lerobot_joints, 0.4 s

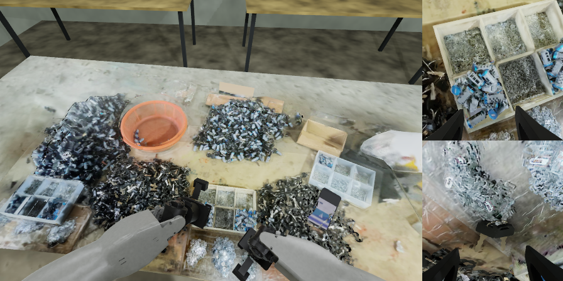R joints -11 -38 58 112 69 -12 84, 337 -92 55, 12 -7 -99, 68 74 3, 64. L joints 14 47 -53 -115 76 42 -37, 452 92 129, 43 -31 -84, -43 -90 12, 50. Torso joints -30. Base. Camera 160 61 839, 65 0 -76, 0 -100 0
{"right_j1.pos": -10.8, "right_j2.pos": -37.9, "right_j3.pos": 57.9, "right_j4.pos": 111.9, "right_j5.pos": 68.7, "right_j6.pos": -12.1, "right_j7.pos": 84.4, "right_grip.pos": 71, "left_j1.pos": 14.5, "left_j2.pos": 47.1, "left_j3.pos": -52.6, "left_j4.pos": -114.5, "left_j5.pos": 76.0, "left_j6.pos": 42.0, "left_j7.pos": -36.9, "left_grip.pos": 55, "t1.pos": -30.0, "forward.pos": 0.0, "left.pos": 0.0, "turn_left.pos": 0.0}

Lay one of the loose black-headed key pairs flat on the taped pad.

{"right_j1.pos": -11.9, "right_j2.pos": -36.1, "right_j3.pos": 60.9, "right_j4.pos": 108.5, "right_j5.pos": 74.5, "right_j6.pos": -13.1, "right_j7.pos": 85.4, "right_grip.pos": 73, "left_j1.pos": 14.5, "left_j2.pos": 47.1, "left_j3.pos": -52.6, "left_j4.pos": -114.5, "left_j5.pos": 76.0, "left_j6.pos": 42.0, "left_j7.pos": -36.9, "left_grip.pos": 56, "t1.pos": -30.0, "forward.pos": -0.3, "left.pos": 0.0, "turn_left.pos": 0.0}
